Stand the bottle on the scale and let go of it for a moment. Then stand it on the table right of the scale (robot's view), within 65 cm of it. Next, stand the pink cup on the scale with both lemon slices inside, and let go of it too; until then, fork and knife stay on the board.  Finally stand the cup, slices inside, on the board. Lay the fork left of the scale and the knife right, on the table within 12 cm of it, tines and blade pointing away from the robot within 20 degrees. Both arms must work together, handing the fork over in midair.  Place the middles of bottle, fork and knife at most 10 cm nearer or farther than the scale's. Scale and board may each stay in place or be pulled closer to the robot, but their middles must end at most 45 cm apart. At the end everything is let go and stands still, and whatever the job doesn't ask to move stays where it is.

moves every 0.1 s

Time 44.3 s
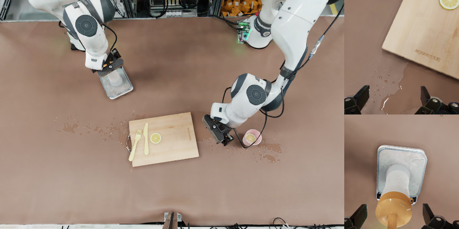C570 R416719391487597519419501442085e368592466 L540738308475596485449500586080e609618406

R496500499 L453503498500496501500
R498500500 L452503498500496502500
L453503498500497502500
L453504498499497501500
L453504497499497501500
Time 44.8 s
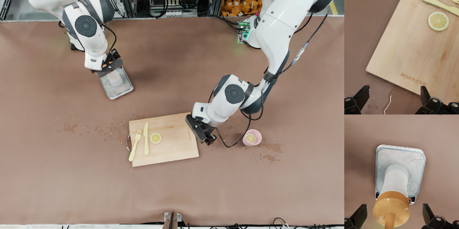C570 R415719391487597519419500442085e368592466 L523739309474595484448500585080e602623404

L453503497499497501500
L452503497500497502500
L452503497500496501500
L454503498500496501500
L453503498500497501500
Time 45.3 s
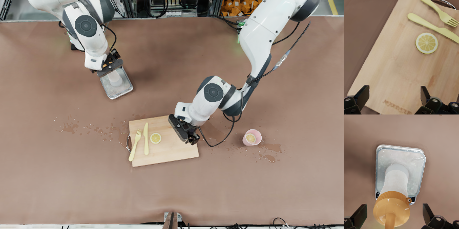C570 R415719391487597518419500442085e368592466 L504740309472594481446501584080e592631403

L452502499500497501500
L453502498501497501500
L453503497501497501500
L453504497501497501500
L455504496500496501500
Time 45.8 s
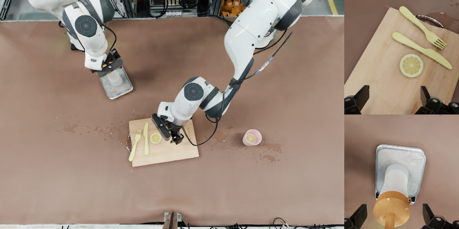C570 R415719391487597519419500442085e368592466 L486742310471594480445500583080e583640402

L466503496500497500500
L472506496
L478508496
L481508496
L483508497501497500500
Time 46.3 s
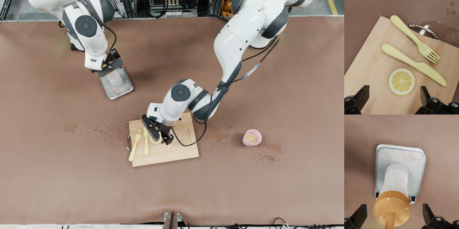C570 R415719391487597519419500442085e368592466 L476745310471593480444501583080e577649403

L485506498501497500500
L487505498
L489503498
L491501499
L494503499
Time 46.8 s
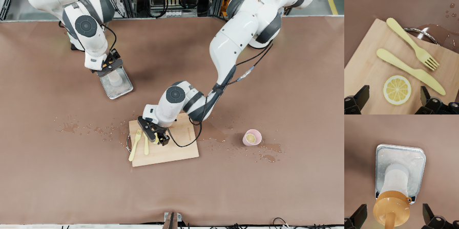C570 R415719391487597519419500442085e368592466 L472748309470593479444500583080e574656403

L497505499
L499504500
hold
hold
L499497500
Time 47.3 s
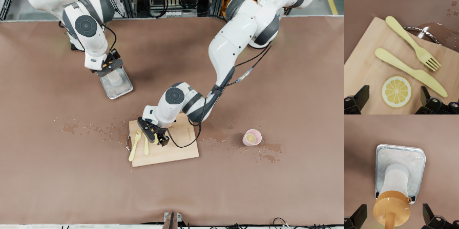C570 R415719391487597519419500442085e368592466 L472750309470593479444500583080e574658403

L499496500
L499497501
hold
hold
hold
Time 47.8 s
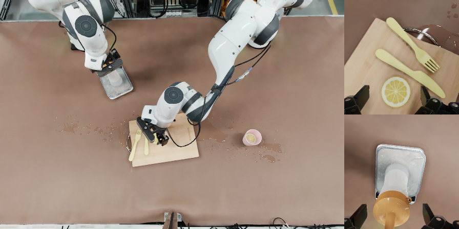C570 R415719391487597519419500442085e368592466 L471749309471594480442500582080e573658403

hold
hold
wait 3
R500500499500500500460 L500506500499502501500
R500500499500500500460 L500513500499503501500
R500500500500500500460 L500518500499504502500
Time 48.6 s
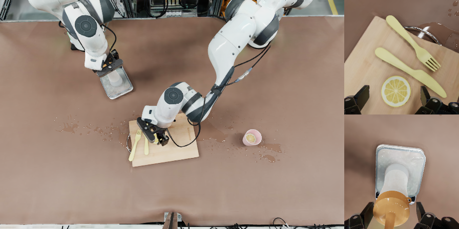C570 R415719391487597519419500442060e368592466 L472750309472594480442500582080e573659403

R500500500500500500460 L500520500499505503500
R500500500500500500460 L499517500499505503500
R500500500500500500460 L499513500499504502500
R500500500500500500460 L498509500499504502500
L497506500499503502500
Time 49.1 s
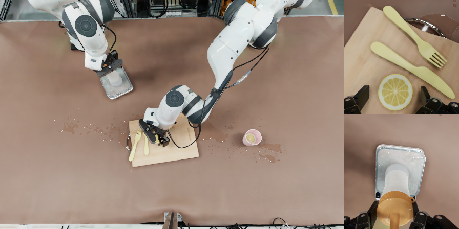C570 R415719391487597519419500442053e368592466 L472757310471594480444501583080e573662402

R499492500 L497506500499503502500
R499483500 L497506499499503502500
R489474497500502500490 L497505499499503502500
R481467493499504499490 L497502499499503502500
R467472489498509499490 L496500499499503502500
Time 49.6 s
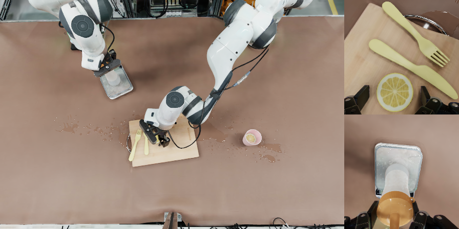C570 R412715390487597521417501445053e367592466 L472759310471594480444500583080e573663402

R458480487497513499490 L496499499499503502500
R454488489497515499490 L496498499499503502500
R452495490498516500490 L496499499499503502500
R452500493498517500490 L497500500499503502500
R454501494498517500490
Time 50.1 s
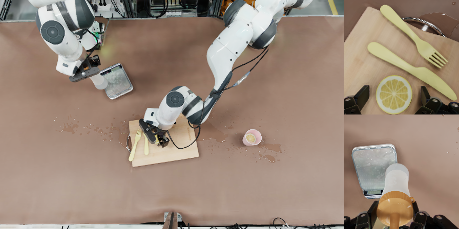C570 R396712383492597524408502462053e365592468 L471759309470593479445501584080e573663402

R454502495497518500490 L500501500500501501460
R454502495497519501490 L501500500501500501460
R456502495496519501490 L501500500501500500460
R456503495496519501490 L504503501501500499460
R456504496496519501490 L505505502501500499460
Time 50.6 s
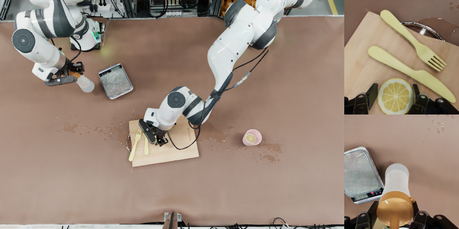C570 R378714380497597526401501483053e363592467 L470757309468592479446500584057e573663401

R457504496496519501490 L504505503501500499460
R457505499496519501490 L504505503501500499460
R456506500496520501490 L504505503
R457507501496519501490 L504505503
R457508504496519501490 L506493503
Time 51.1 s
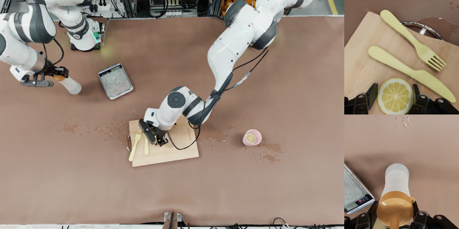C570 R360715379502597525400501506053e362592467 L470757309468592479446500584057e574663401

R457508507496520501490 L508480503
R459508508497519501490 L510470503
R459508510497519501490 L521463503501498499490
R459508512497519502490 L530456503501496499490
R460508512497519502490 L536454504500494500490
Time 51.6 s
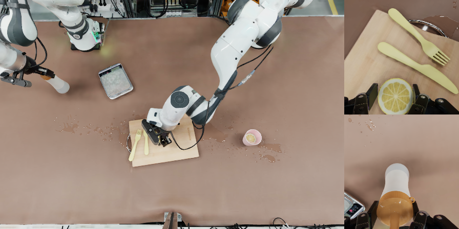C570 R342717382508597524404501529053e360592467 L476753307469593479445500583057e576657401

R460510512497519502490 L544458505500492500490
R460511512497518502490 L549465507500490501490
R461512512497517502490 L551472508501488501490
R464515511498512501490 L552475508501487501490
R466516509498508501490 L551475508500487501490
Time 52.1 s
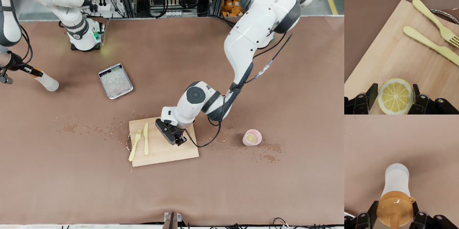C570 R326720387512597521412500548053e358592467 L493748307472593477438501579057e584641401

R469517508498504501490 L549474507500487502490
R478514504 L548472507500487502490
R487510501 L548471507500487503490
R494506499 L548471506500487503490
R498503497498498501490 L548471505499487503490
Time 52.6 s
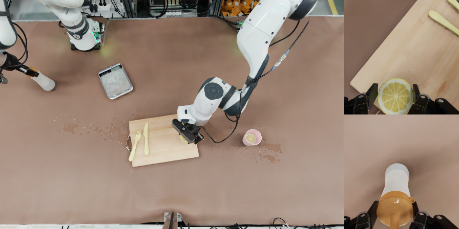C570 R319724390513597522414500551053e356592464 L511745307476594474430501571057e592629404

R499501496497498501490 L549472505499486503490
R500500496497498501490 L547472505499486503490
R500500496497498501490 L547472505499487503490
R500500496497498501490 L547471504499487503490
R500500496497498501490 L546471503499487503490
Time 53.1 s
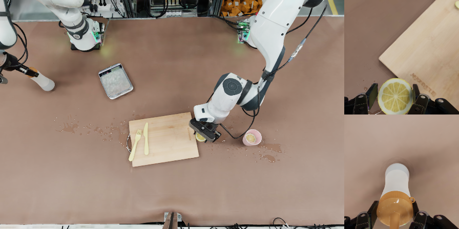C570 R318725390512597521414500550053e356592464 L528743307479594472423501563057e598622407

R501500497 L546471502499486503490
R502500499 L546471502499486503490
R503500501 L544471502498487503490
R503500502 L545472502498487503490
R504500502 L545473502498486503490
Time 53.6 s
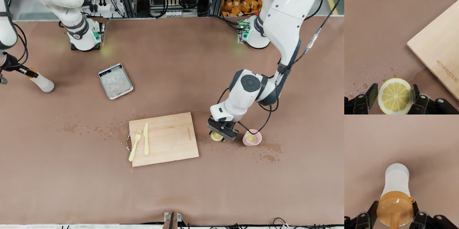C570 R318725389511597520413500549053e356592464 L548740307483594470415502553057e604615411

R503499501 L545474501498486503490
R503498501 L545475501498486503490
R502498500 L545476500498487504490
R502497500 L544477500497487504490
R501498500 L545479500497487504490
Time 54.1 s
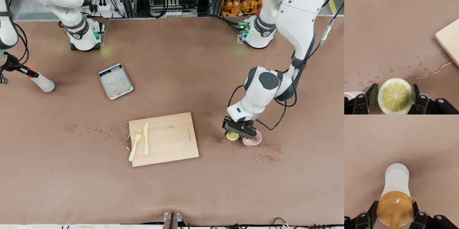C570 R318725389511597520413500549053e357592464 L566738307487594468409501542057e610611414

R501498500 L546481500497487503490
L543481500497488503490
L529480499497490503490
L523481498497491503490
L519481498497492503490
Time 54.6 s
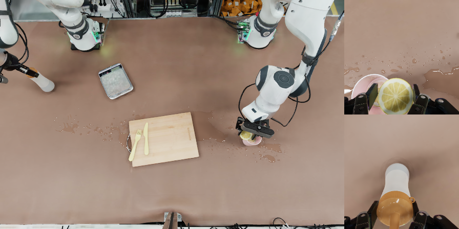C570 R319724389511598519413500549053e357592465 L581739307490594467406502533057e614609415

L518482497497492503490
L517482497497492503490
L515481497497493503490
L512481497497493503490
L509480497496494503490
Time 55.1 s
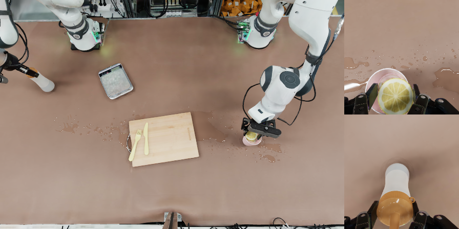C570 R319724389511598519413500549053e357592465 L588740307492594467404501528057e615608415

L508480497496494503490
L507480497496494502490
L508480497497493502490
L506480497497493502490
L503480497497494503490
